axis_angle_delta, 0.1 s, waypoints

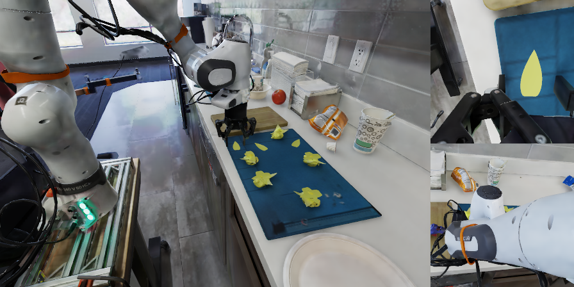R 491 86 20, 0 1 -100, 98 -19 0, 60. Camera 289 -535 451, 17 82 -55, 97 -22 -4

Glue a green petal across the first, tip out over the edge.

position: 0.4 0.1 -0.4; rotation: -0.43 0.32 0.85 0.7; gripper: 6.0
